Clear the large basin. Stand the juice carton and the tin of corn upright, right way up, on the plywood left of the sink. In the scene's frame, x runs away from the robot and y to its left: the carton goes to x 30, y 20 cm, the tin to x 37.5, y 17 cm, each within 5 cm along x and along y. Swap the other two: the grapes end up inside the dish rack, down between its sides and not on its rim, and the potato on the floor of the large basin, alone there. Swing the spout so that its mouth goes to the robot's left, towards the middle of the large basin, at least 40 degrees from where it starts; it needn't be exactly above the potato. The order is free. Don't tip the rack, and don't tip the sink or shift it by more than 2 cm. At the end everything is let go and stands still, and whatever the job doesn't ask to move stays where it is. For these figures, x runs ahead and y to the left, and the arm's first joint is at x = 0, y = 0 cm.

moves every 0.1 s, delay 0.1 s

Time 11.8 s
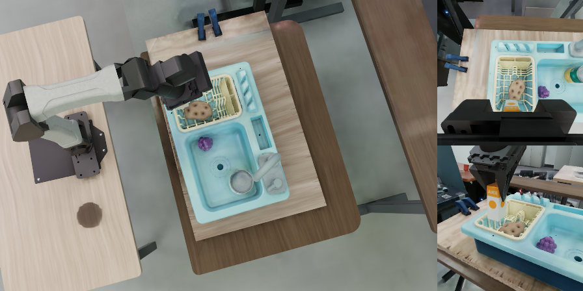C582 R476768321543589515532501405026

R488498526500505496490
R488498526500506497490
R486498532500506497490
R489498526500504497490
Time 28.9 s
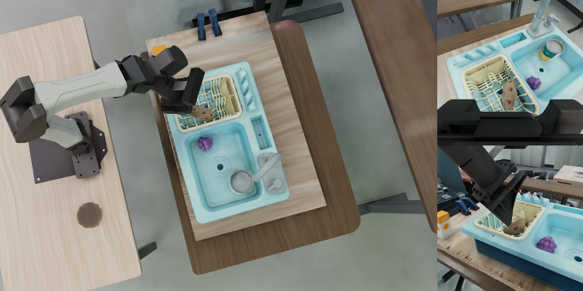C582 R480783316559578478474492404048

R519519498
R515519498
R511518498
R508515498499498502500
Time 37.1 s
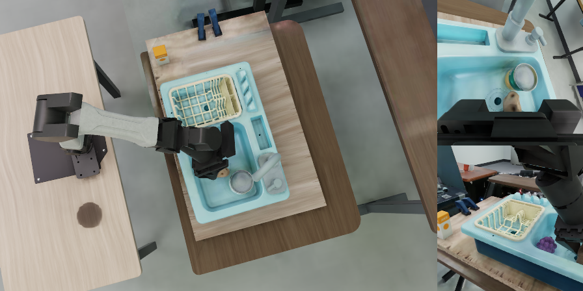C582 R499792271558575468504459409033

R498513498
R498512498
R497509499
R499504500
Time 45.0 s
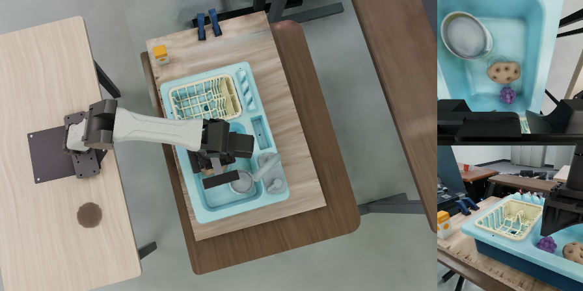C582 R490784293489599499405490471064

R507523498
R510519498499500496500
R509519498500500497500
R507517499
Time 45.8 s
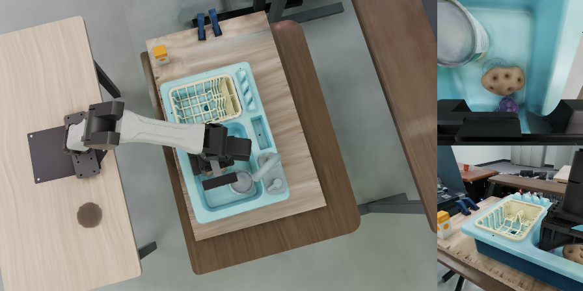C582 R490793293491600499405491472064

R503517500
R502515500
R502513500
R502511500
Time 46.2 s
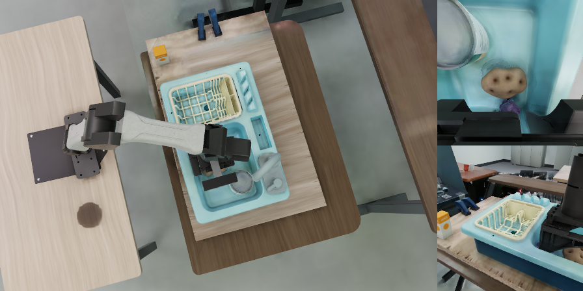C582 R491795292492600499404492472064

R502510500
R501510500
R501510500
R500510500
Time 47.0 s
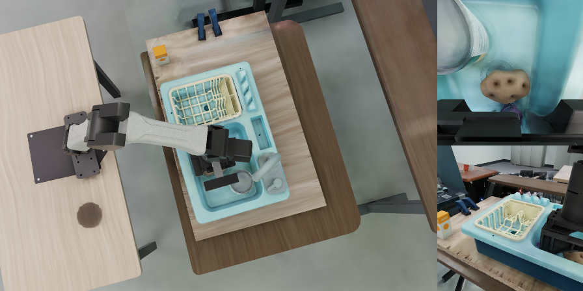C582 R491798292491600499405491472064

hold
hold
R500499500500500500460
R500499500500500500460
R500500500500500500460
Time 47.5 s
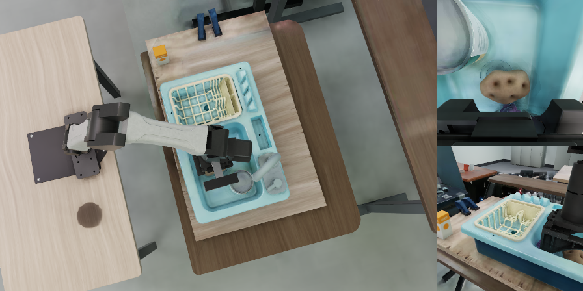C582 R491798292491600499405491471047

R500499500500500500460
R500500500499500500460
R499500500500500500460
R499495500
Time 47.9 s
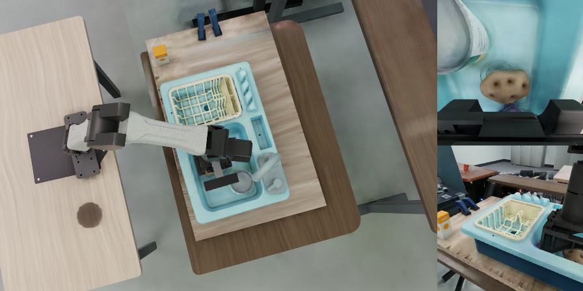C582 R491798292491600499405491471044

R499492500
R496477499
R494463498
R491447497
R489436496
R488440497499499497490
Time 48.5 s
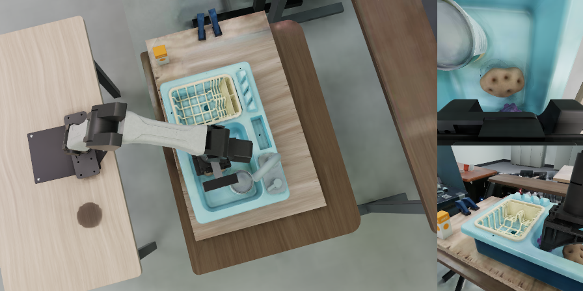C582 R490791292490599499405490472044

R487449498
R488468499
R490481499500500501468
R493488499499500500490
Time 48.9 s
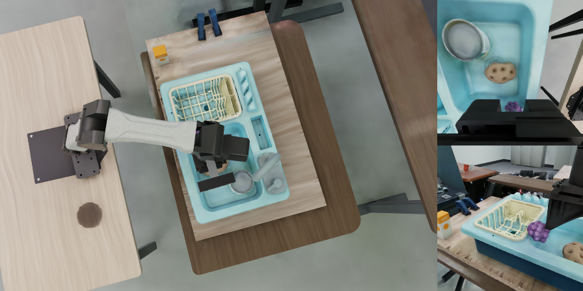C582 R488779291492600499405492471005

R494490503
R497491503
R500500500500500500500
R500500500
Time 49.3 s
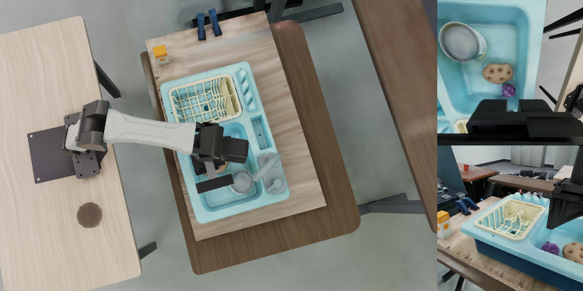C582 R487779290490599499405490472000

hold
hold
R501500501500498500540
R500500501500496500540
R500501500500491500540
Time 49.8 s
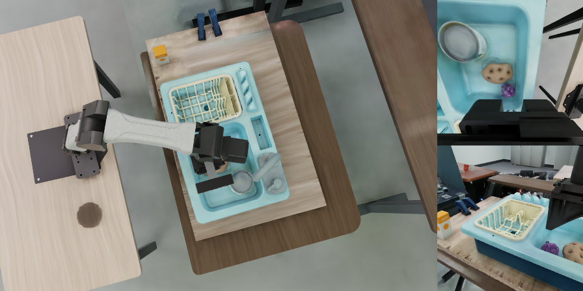C582 R487779290490599499405490471018

R501501499500488500524
R501502499499482500506
R502502499499478500500
R502504499499475500500
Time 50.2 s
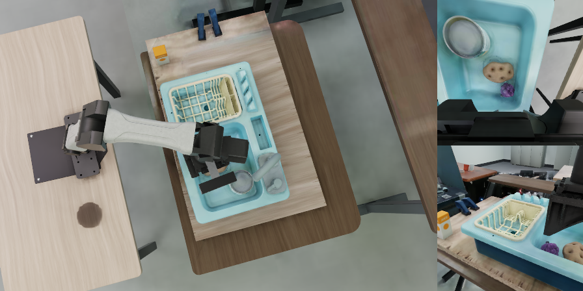C582 R486778290491600499409491458053

R502506499499474501500
R503507497498473501500
R505507496498473501500
R507507495498473500500
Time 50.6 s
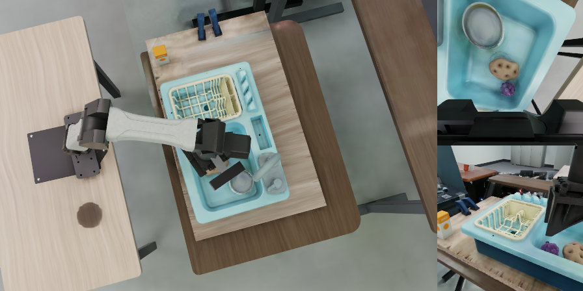C582 R486778290491600497420491440053

R507507494498473500500
R508507493498475499500
R509507493498477499500
R510507495498482499500
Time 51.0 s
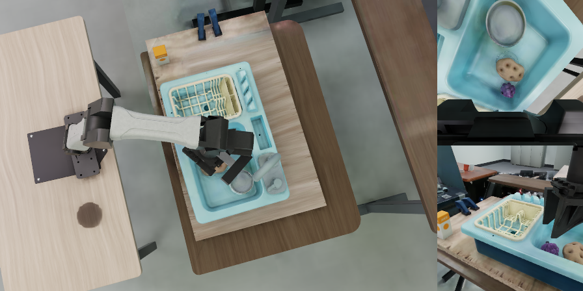C582 R486779289491600496437491423053

R510506496498486499500
R509506497498491499500
R508506498498494499500
R507505498498497499500
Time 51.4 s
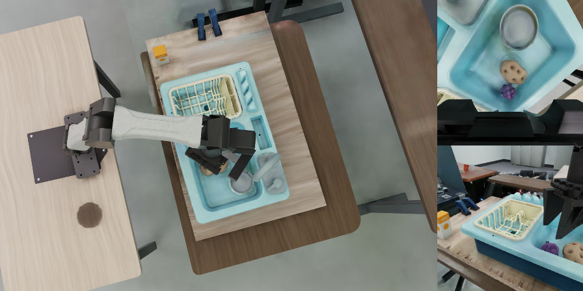C582 R487779288493600495447492416053

R507505499
R507505499
R506505499
R505503499
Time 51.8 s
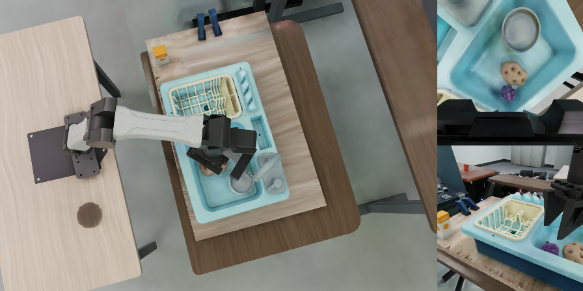C582 R487780288493600494449491415053

R502501499
hold
hold
hold
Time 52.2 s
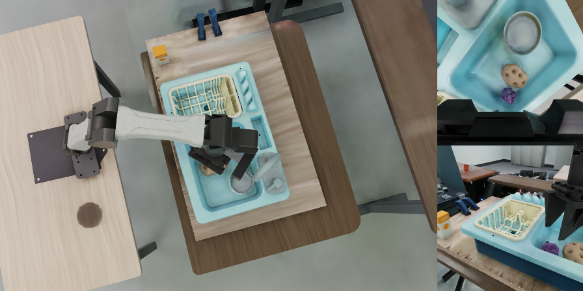C582 R489781288494600493449491415053

R499505501
R499510500
R498522500501500501500
R495530501
R495528501
R498525500
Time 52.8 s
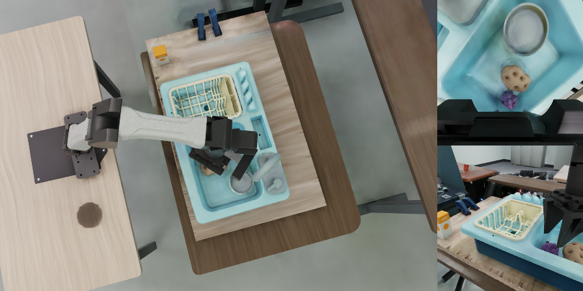C582 R488787288493599493449490414053

R501521500
R501520500
R499518501
R498517501
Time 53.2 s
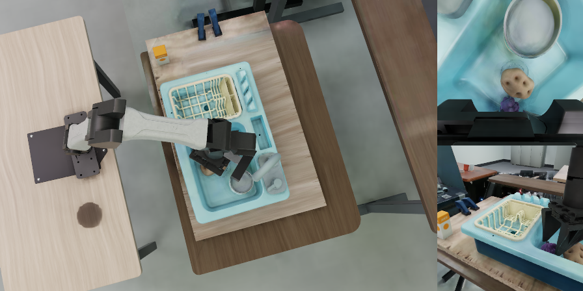C582 R489792288494600493449491414053

R496515501
R495515501
R495515501
R495515501
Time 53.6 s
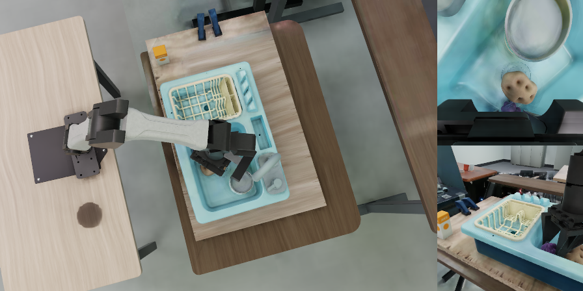C582 R489795288495600493449491414053

R495513501
R494510501
R494507501
R493506501
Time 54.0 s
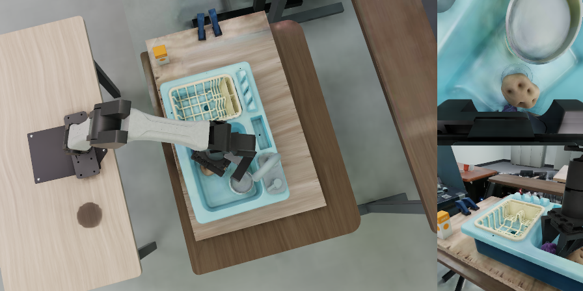C582 R489797288495600493449491414053

R493506501
R493505501501500503500
R493504501
R496502501
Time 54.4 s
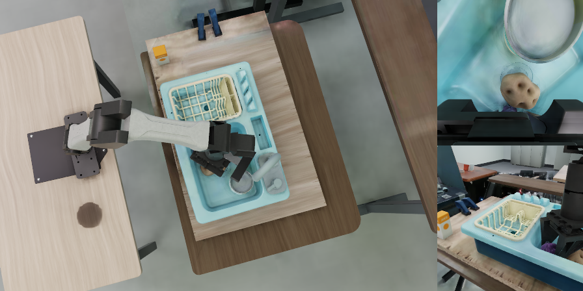C582 R489798288494600493449491414053

R497502501
R497501500
R496501500
R497501500
R497501500
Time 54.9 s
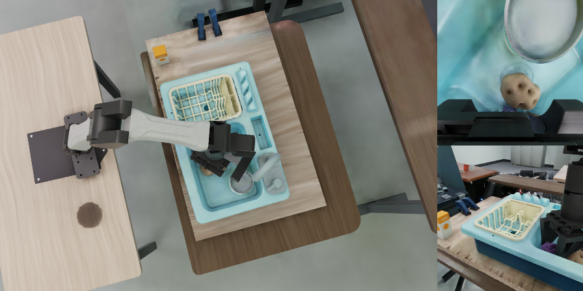C582 R489798288494600493449491414053

R497500500
R497500500
R498500500
R498500500
R498501500
R498500500
R498500500
R498500500
R498501500
R498501501
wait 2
R498500500501500501460
R498500500501500500460
R500500500500500500460
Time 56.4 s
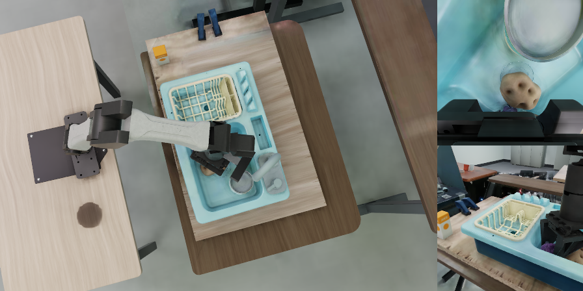C582 R488798288494600493450491414044

R500500500500500500460
R500500500500500500460
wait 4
R500496500
R500493500
R500480500
R500468500
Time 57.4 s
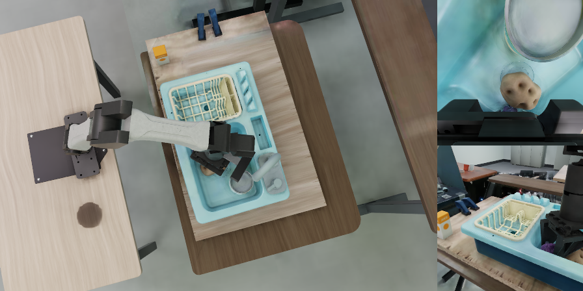C582 R488798288493600494450491414044

R500450500
R502439501
R505444500499500496490
R505454500499500495490
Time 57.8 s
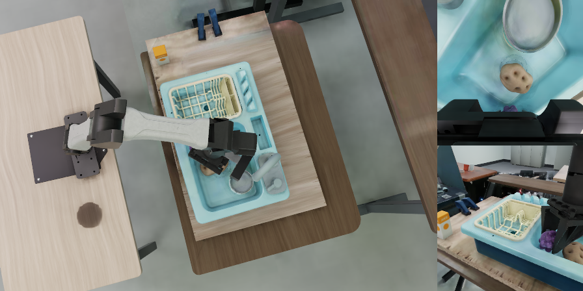C582 R487785288490599494450490414044

R503471499499501496490
R504480499499501496490
R508485499499501494490
R512487499499501492490
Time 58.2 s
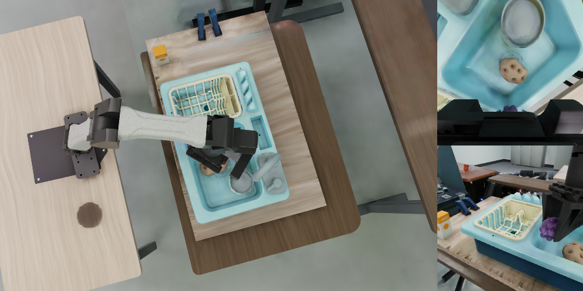C582 R485781289487599495450489414044

R514488499499501491490
R515488499499501491490
R514489499499500492490
R510492499499500494490
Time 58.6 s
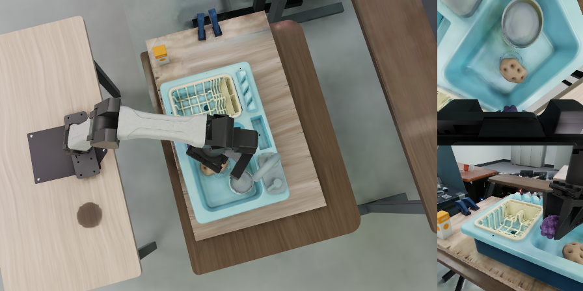C582 R486779288488599494450489414044

R505495499499500496490
R503497500
R502498500
R501497500
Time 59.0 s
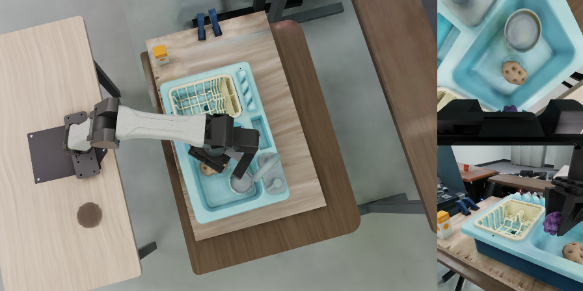C582 R488778288491599494450491414044

R500498500
hold
hold
R499502500
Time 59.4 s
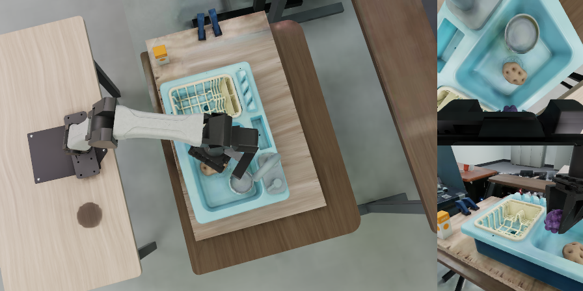C582 R488777288494600494449491414044

R498502501
R498502501
R498502501
R499502500
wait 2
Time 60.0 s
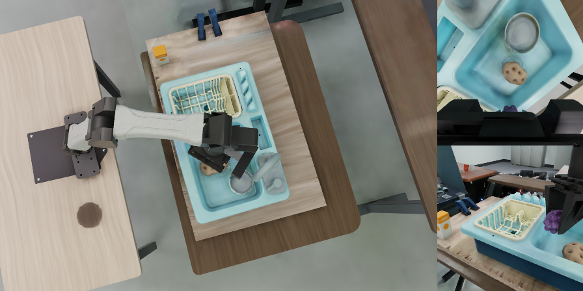C582 R488778288493600494450491414044

hold
R499501502501499500490
R499501504501497500490
R499500509501493500490
R500499514502489499490
R499498521502483498490
R498498525503479498490
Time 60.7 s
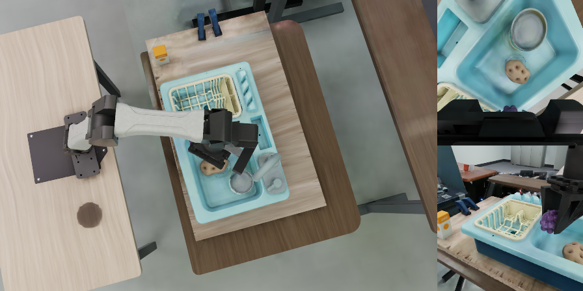C582 R487779292493599493456491411044

R498496528504476498490
R499495529504475497490
R499496529505474498490
R498497529505473498490
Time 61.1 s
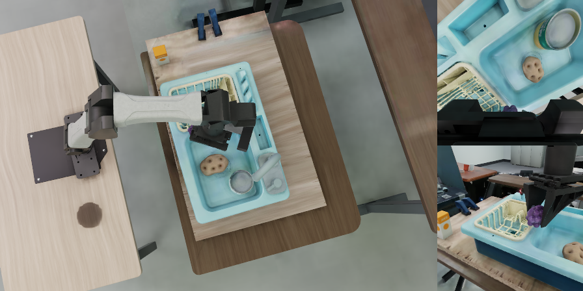C582 R486778301495600494479493403044

R498497530505473499490
R498497530505473499490
R498499529505474499490
R499501527505475499490
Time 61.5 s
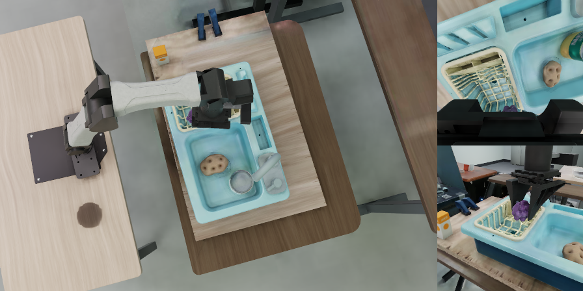C582 R485778310496600495502495400044

R500510522505479499490
R500518518504482499490
R500526512503487500490
R503527509503491499490
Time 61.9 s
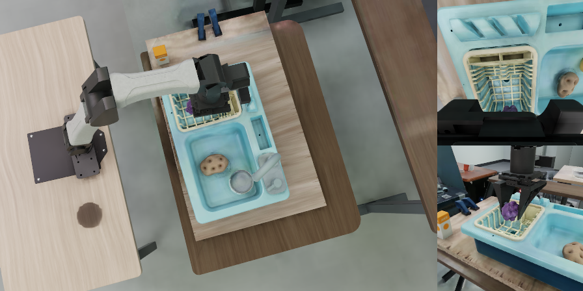C582 R483782316496600497521498402044

R506524507503494498490
R507517505503496497490
R507515505503497498490
R506514504503498498490
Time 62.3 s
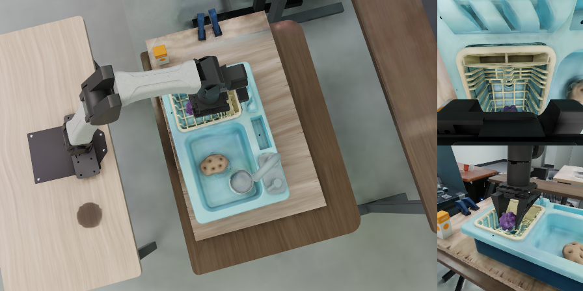C582 R483789317496600497526498403044

R504514504503498499490
R502514503502498500490
R502513503
R503510503
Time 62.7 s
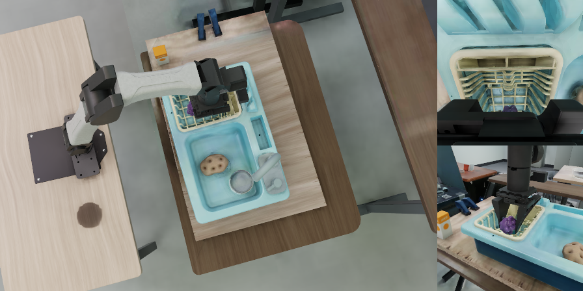C582 R484792318497600498526499403044

R502511503
R502512503
R500513503
R500511503
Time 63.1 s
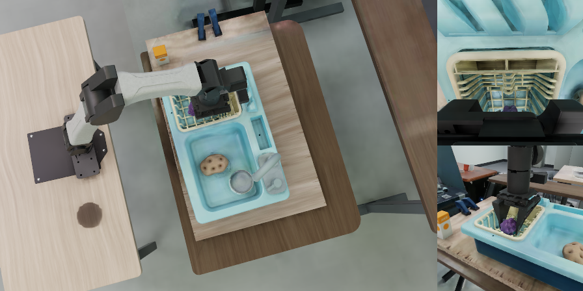C582 R484794318499600498526499403044

R500509502
R500507503
R500507502
R499507502501498502490
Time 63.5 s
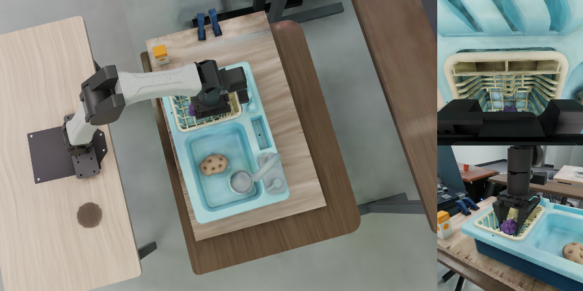C582 R485794318499600499526499404044

R499507502501498502490
R499507502
R499506502
R499505501
R499502501
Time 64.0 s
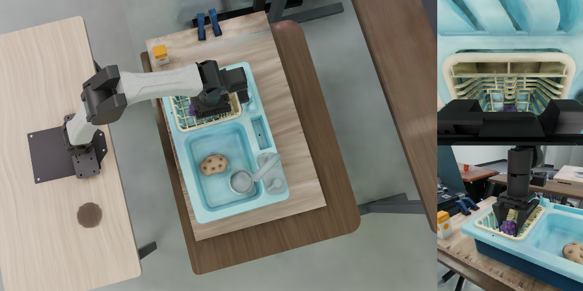C582 R485796318498600499528500404044

hold
hold
R500500500500500500516
R500500500500500500516
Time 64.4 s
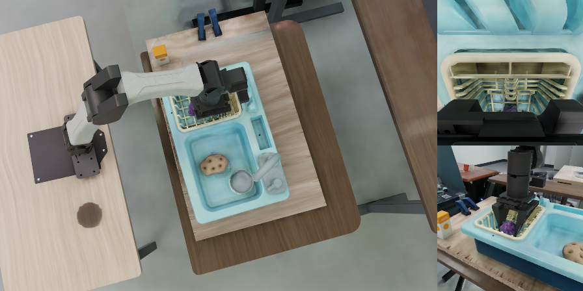C582 R484796318497600499528500404044

R500500500500500500516
hold
hold
hold
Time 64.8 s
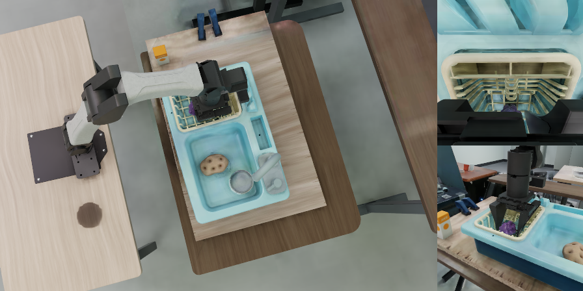C582 R484796319497600500528500404059

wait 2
R500497499
R500493499
R500482499
R500471499
R504456495501500498500
R505448491501500496500
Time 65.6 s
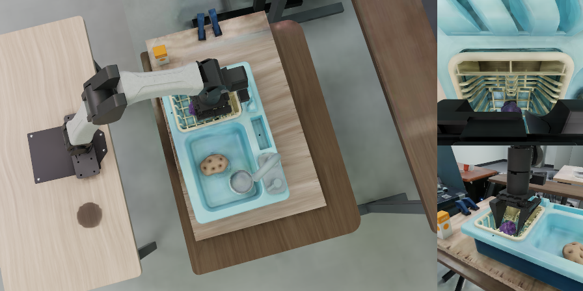C582 R485793319497600500528500404059

R508446480502500492491
R509447471503500489491
R513453461505500485500
R519459458505499482500
